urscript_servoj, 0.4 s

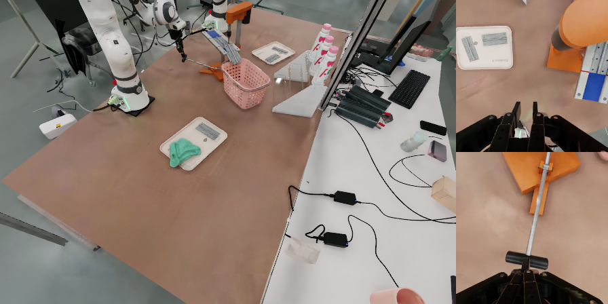R joints 58 -2 28 -153 -24 154 76, 48 -94 107, 20 7 -98, 52 -86 5, 0. L joints -16 -32 -23 -131 -11 101 -10, 286 254 397, 1 0 -100, -40 -92 0, 23. Camera 845 -1154 858, -22 54 -81, 90 44 5
servoj([1.0085, -0.0283, 0.4939, -2.6648, -0.4112, 2.6846, 1.3248]) # right
rq_move(254) # right
servoj([-0.2842, -0.5625, -0.3981, -2.2950, -0.1993, 1.7589, -0.1678]) # left
rq_move(189) # left

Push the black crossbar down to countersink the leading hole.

servoj([0.9965, 0.0246, 0.4914, -2.6568, -0.4993, 2.7116, 1.3942]) # right
rq_move(255) # right
rq_move(191) # left
